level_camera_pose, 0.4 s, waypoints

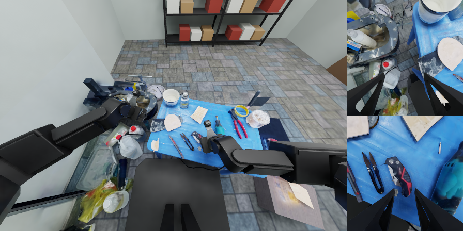R 170 522 136, -9 95 31, 97 1 26, 44. L -195 469 286, 17 91 39, 92 0 -40, 86. Base. Camera 568, 0 87 50, 100 0 0
R542630284491595531597501526044 L451617321517591539592500460086 B500500500

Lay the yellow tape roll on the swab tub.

R550623289491594534596499526046 L451617321517591538591500460088
